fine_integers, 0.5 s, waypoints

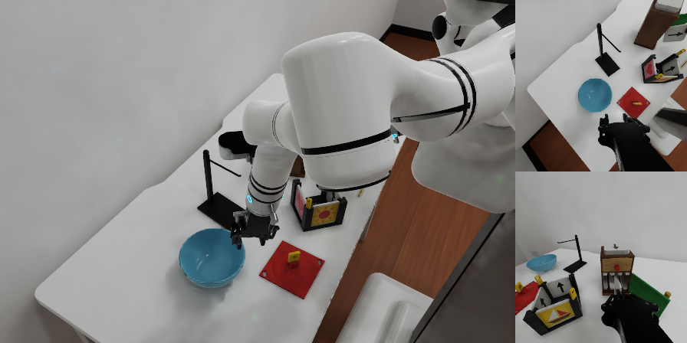R 310 -177 106, 82 37 -45, 40 -92 -2, 5. L 295 295 186, 20 -7 -98, -69 -72 -9, 43. Camera 53 686 799, 37 -63 -68, -85 -52 1
30966,-17659,10594,-24394,-4950,-15038,478,29504,29510,18580,-28862,11730,-3333,4342

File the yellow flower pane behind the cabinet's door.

31579,-17564,9451,-23521,-4289,-16873,0,29511,29513,18585,-28868,11734,-3328,4426
